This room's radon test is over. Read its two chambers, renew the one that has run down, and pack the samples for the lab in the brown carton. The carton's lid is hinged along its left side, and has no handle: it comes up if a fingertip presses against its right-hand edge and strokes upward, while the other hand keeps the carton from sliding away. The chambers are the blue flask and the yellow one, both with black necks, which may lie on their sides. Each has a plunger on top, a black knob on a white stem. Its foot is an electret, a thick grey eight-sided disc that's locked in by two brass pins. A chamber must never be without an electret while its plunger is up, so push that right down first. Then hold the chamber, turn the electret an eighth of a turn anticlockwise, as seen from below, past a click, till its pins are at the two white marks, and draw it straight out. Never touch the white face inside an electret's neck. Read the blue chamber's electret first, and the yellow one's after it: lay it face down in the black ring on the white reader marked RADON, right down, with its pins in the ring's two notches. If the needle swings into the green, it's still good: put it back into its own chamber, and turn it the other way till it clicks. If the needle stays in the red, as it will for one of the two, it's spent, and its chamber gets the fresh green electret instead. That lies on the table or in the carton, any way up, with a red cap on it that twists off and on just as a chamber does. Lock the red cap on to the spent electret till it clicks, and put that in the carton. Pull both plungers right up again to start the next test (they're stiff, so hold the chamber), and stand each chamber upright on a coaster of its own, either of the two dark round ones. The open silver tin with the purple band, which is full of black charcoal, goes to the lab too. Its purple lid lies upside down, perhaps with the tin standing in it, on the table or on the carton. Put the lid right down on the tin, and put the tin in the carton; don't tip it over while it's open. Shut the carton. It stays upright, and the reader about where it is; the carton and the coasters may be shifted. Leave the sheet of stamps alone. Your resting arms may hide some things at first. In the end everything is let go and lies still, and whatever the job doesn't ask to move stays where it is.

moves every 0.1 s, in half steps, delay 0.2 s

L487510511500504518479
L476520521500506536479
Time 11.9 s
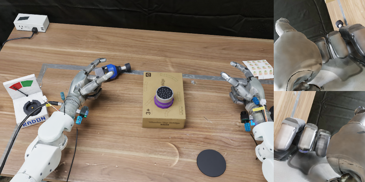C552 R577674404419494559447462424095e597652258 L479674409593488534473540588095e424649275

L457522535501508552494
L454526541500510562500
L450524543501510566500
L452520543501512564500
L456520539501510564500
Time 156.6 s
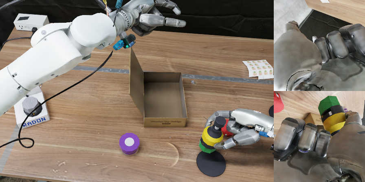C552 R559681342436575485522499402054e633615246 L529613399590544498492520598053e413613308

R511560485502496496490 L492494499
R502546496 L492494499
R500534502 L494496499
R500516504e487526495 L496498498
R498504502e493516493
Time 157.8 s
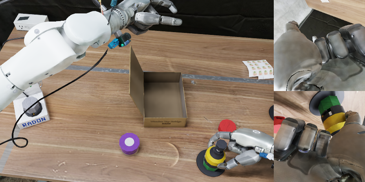C552 R562694338440578485526501403054e630622244 L527612399590544498492520598053e411612307

R500502498500500500522 L500500500500500500507
hold
hold
hold
hold
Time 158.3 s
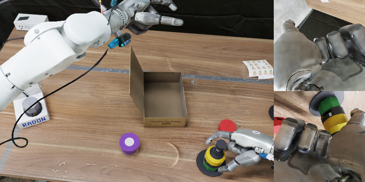C552 R562695338440579485526501403077e630622244 L527612399590544498492520598068e410611306

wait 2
R508490501 L468520499503504508500
R517478504 L438538498508508515500
R525468507 L404562502511508525500
R525464507 L391576497513510529500
R534466515501498494500 L383580498513510531500
R540470522503498488500 L383582494509510533500
R540478538505500485500e498500504 L383580494510510535500
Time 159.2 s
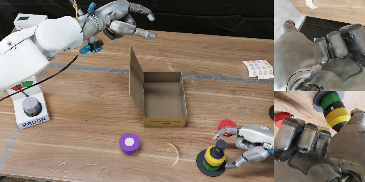C552 R568689339441579484526500403077e632619244 L506624397579562496500507600068e399605296

R535488547506502483500e493516507 L383576494512510535500
R530498555507506485500 L383576492510510535500
R528504555507506485500 L382576490510510535500
R522504554507506487500 L382572490510510535500e487492469
R519504552505506487500 L382572488508510537500e489496473
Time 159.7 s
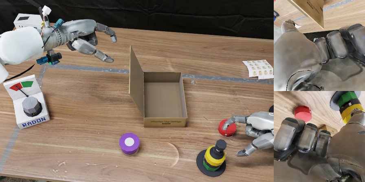C552 R577688349453588488525500403077e632619247 L477642395555584497510497599068e392597286

R517508549503506488500 L384568488508510537500
R515508547503504488500 L384566486508512537500
R512508543503504488500 L384564484508512535500
R510506543503506490500 L384566484508512535500
R508508537503504490500 L386568482508512537500
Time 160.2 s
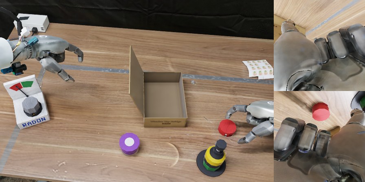C552 R581691360464593493520500402078e630622252 L448658392524597500524494597068e389594280

R507510533503504490500 L389566479508512537500
R505512530501504492500 L399562480506512536500
R505512526501502492500 L410560481505510532500
R500516518501502494500 L428554485505510528500
R497518512502502496500 L440552486505510528500
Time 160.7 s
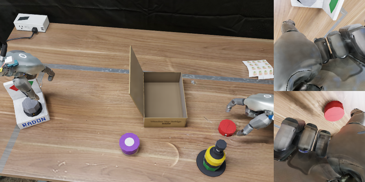C552 R583694367472596495518500402078e628624256 L422673388491599507537497593068e388593276

R494518505 L463546494504508518500
R494516503 L480542498501504508500
R496508502 L494526501
R498502502 L500510500e502520498
Le502514498
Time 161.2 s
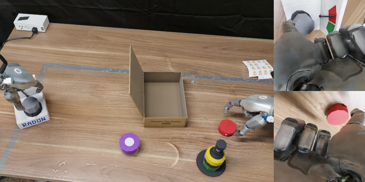C552 R583698368474597496517500401078e627626257 L412684386477597510542500591068e388596275

hold
hold
hold
hold
hold
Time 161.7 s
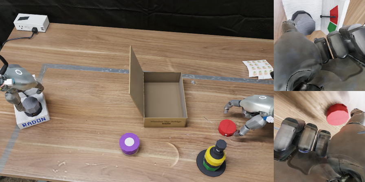C552 R583698369474596496517501401078e626626257 L412684386477597510542500591068e389599275

hold
R496512500 L496512502
R492522501 L492524505
R492526497 L494526503
R494518499 L498518502
R496514498 L498512502e508534497
R494512499 L498512502e508540495
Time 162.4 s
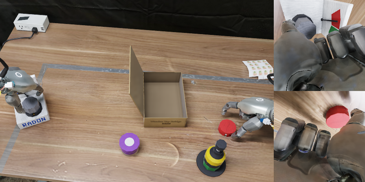C552 R582702369474596496516501401078e625628258 L411688387477597510542500591068e389602276

R496514498 L498514502
R496514498 L496514502
R496514498 L496514502
R496508498 L498508502
R498502498 Le506520497
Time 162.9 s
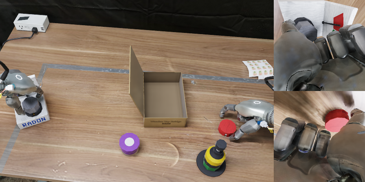C552 R581706369474596496516501401078e624629258 L410692388477597511542500591068e391608276

Le504518496
hold
hold
hold
hold
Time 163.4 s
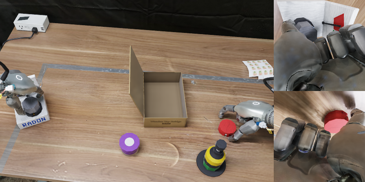C552 R580706369474596496516501401078e624629259 L410692388477597511542500591068e392610276

hold
R500500500500500500460 L500500500502500500460
R500500500500500500460 L500500500502500500460
R500500500500500500460 L500500500500500500460
R500500500500500500460 L500500500500500500460
R500500500500500500460 L500500502500500500460
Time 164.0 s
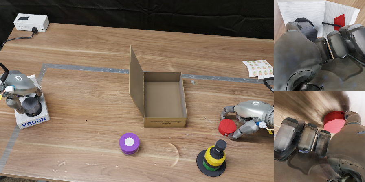C552 R580706369474596496517501401052e624629259 L410692388477597511542500591048e391610275

R500500500500500500460
hold
hold
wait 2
R500476500 L500462500
R500452500 L500426500
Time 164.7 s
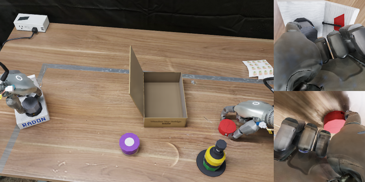C552 R580706369474596496517501401052e624629258 L410692388477597511542500591048e391610275

R492432503502508516490 L532408499500498482490
R484426500501512530490 L565414491498496462490e498508484
R475432493500514536490 L587432483496496458490e504532481
R467432491500514540490 L599438486498496458490
R461434488500512542490 L605442483496500460490
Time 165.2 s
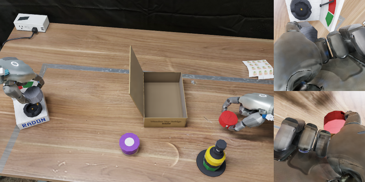C552 R576689369456590499509504400052e627627254 L422673386499600508539493592048e390608273

R461434488498512542490 L605446481494500462490
R459434488498512540490 L607448481494500462490e511542489
R457434490498510540490 L610448479494502462490e515546488
R455434489498510542490 L612446476494502460490
R455434489498510542490 L608444477492502461490
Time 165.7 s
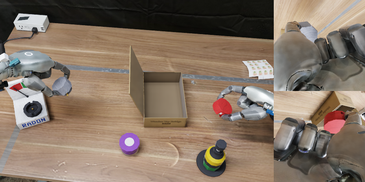C552 R566670367425566505497504400052e627628246 L449659381533594503534485593048e392615270

R454434485498508542490 L608446475492502461490
R454432485498508542490 L610446473492502463490
R456432486496508543490 L609446469490502463490
R456432484496508543490 L609446469490502461490
R458432484496508543490 L609446469488502459490
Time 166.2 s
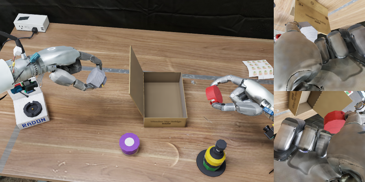C552 R556653365408537511488501401052e624632240 L474645376561579497529481594048e396624269

R458432484496506541490 L609444465488502459490
R462436484496506539490 L609444465488502461490
R464438486498504536490 L607444465486502461490
R468448485497504532490 L599450466484502461490
R472452487497504528490 L591454468486500463490
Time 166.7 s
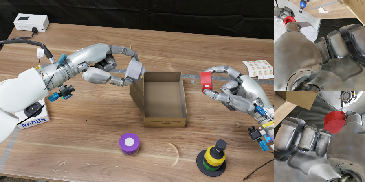C552 R545634361402499517483492402052e619639234 L503630368586549489522482596048e404636267

R475460489496502524490 L578466474487500467490
R477464490496500522490 L568474475487500471490
R481470492496500519490 L557486484492500483490
R483474492498502516490 L551494485497502494490
R489488495499502510490 L529498493e505500510
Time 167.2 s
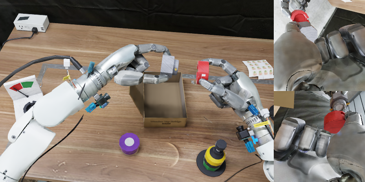C552 R540623359404479520483486402052e614643232 L521622363596524486517487598048e413645266

R496498496 L512496495
hold
hold
hold
hold
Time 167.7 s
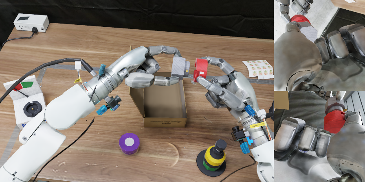C552 R539622358405475521483485403052e612644231 L525622362596524485518487598048e415646267

L504498500500498498490
L508498499
L510502497502496498490
L510504497
L512504495
L510502497
L510500499
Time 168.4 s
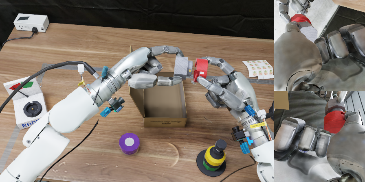C552 R539622358406475521483485403052e612644231 L527622362597523488516486598048e416647266

L510498499
L512498499
L512500499
L512500499
L512498499
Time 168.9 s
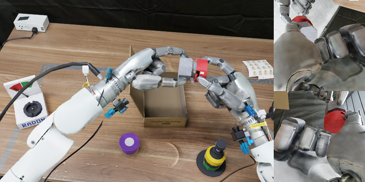C552 R539621358406474521483485403052e612644231 L530622361597523488516486598048e417647267

L512498499
L512498499
L508498499
hold
hold
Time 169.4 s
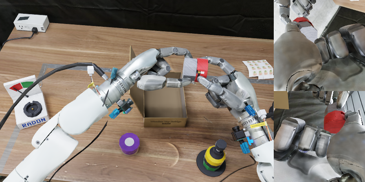C552 R539621359406474521482485403052e612644231 L532622361597523488515486598048e418648267

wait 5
L502500498510500499490
L502500498518500498490
L502502500526500495490
L502502500531500493490
R498504500 L502502502535500492490
R498504500 L502504502536500494490
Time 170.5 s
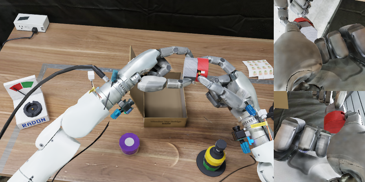C552 R539621358406474521483486403052e612644231 L532621361597522493514468594048e420649268

L504504502536502494490
L504502502536502494490
L504502502534502495490
L504502502534502495490
L504502502530500495490
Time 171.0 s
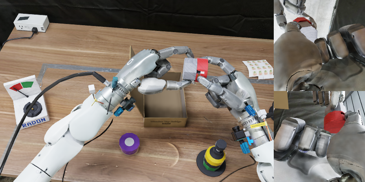C552 R539621358406474521483485403052e612645231 L532622362598518500511438578048e426650274

L504500502526500495490
L504500502522502498490
L502500500518502498490
L502500500514502499490
L502500498510502499490
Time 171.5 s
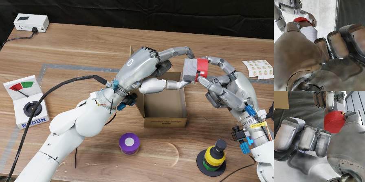C552 R539621359406474521482485403052e612645231 L532622363599514504508422562048e431650281

L502500498506500499490
hold
hold
hold
hold
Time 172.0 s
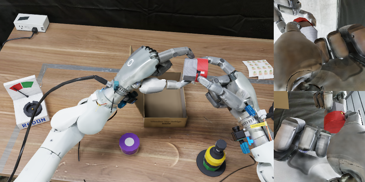C552 R539621359406474521482485403052e612645231 L532622363599513505508419559048e433650283

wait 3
R498500500500498498535
R498500500500498498535
R500500500500500500526
R504494502500500502505
R502494502
R502496500
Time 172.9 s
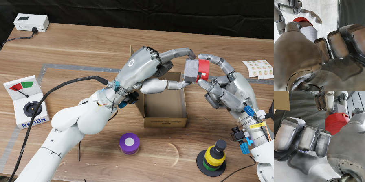C552 R539622358405475520483485403082e612644231 L533622362599513504508419558048e433650283

hold
hold
hold
R533510493
R567518485
R569530491511502473500 L500524524500496518490
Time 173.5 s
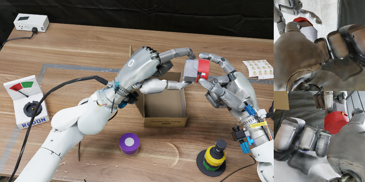C552 R541621357405474519485485402082e614643231 L533622362599513504508419558048e432649284

R554532492525500449500 L499548548500494536490
R528532495528494443500 L495562571499490550490
R506538495526490441500 L494568581500488558490
R476546496526484441500 L494570583500486560490
R456552501524482441500 L494568583500488562490
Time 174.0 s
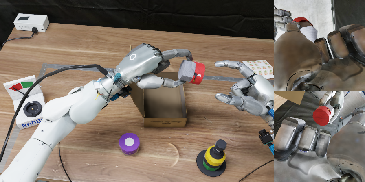C552 R549630354401510513488510401082e621636232 L532636375588546510531428562048e428645289

R438562502520478444500 L492570581501488564490
R430566501518476444500 L490568581501486564490
R424568504518476444500 L490566577499486564490
R420566502519476448500 L491564573497486565490
R418562500519476450500 L495560567497484565490
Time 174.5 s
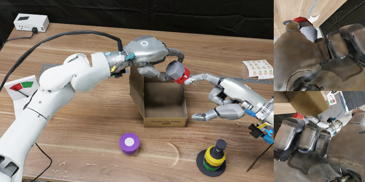C552 R534648353419559501519527405082e623633245 L528659395545588516558457570048e428635301

R415566499517476450500 L496558561498482562490
R413564497519476452500 L501552544500484554490
R413566495519474452500 L501548532499486550490
R415568495519474450500 L504546518500492536490
R415568495521474448500 L511544509500496522490
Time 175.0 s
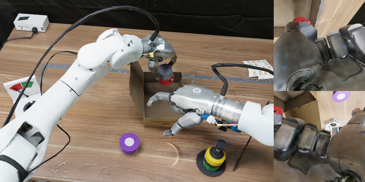C552 R515669353456590500551524417082e616636262 L523677409490598516559493580048e440628313

R419566494521476450500 L503528506499496512490
R425564492521476450500 L502510502
R443558494517480454500 L502496504
R455550497516482458500 L502496502
R476548504511488471500 L502496502
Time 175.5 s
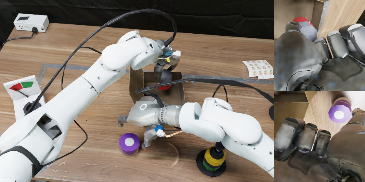C552 R498687352501599514574508433082e603640278 L524683410480597514558500582048e447626316

R486546503506492481500 L502496502
R498530504503496490500
R496510498
hold
hold
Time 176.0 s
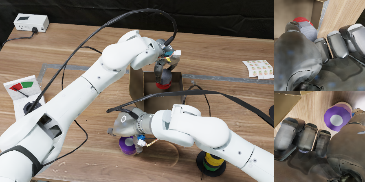C552 R495695353516597520578500438082e596640284 L525682410480597515557499582048e447626316

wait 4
L500506500
L500512500
L498518498
L498516498
L498518498
L498518498
L500520496
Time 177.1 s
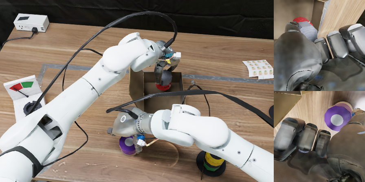C552 R495695353516597520578500438082e595640284 L525684410480597515558499582048e447627316

L500522498
L500520498
L498520498
L500520498
L500520498
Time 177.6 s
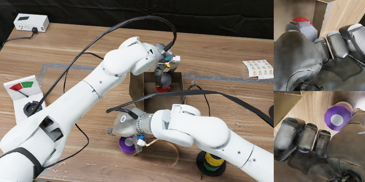C552 R495695353516597520578500438082e595640284 L525688410480597515558499582048e447627316

L500520496
L498520498
L498520498
L500516498
L500516496
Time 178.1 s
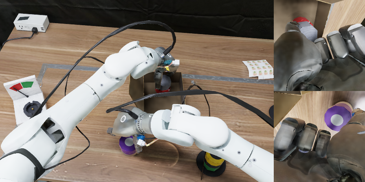C552 R495695353516597520578500438082e595640284 L525692410480597515558499582048e448628315

L500518498
L498520498
L500520498
L500520498
L500520496
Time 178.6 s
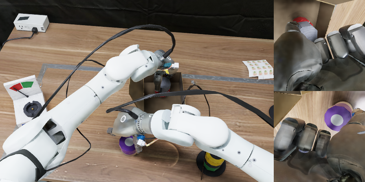C552 R495695353516597520578500438082e595640284 L525695410480597515558499582048e449629315

L498514496
L500510498
L500508498
L500508498
L498506498
